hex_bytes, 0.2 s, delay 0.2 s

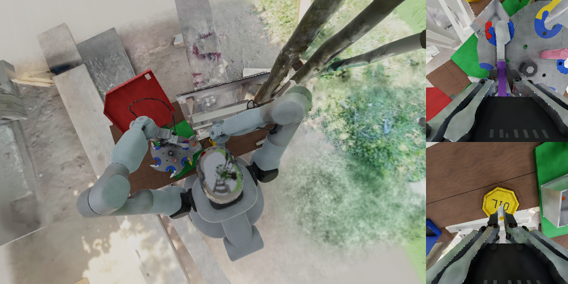R 31 1135 228, -1 99 11, -99 0 -12, 11. L -232 1075 190, 21 98 -5, -18 -1 -98, 18. Camera 1626, 0 98 18, 100 0 0

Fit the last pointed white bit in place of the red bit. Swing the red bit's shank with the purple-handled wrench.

800800800800800800FFF8077C48027C98038CAFFF
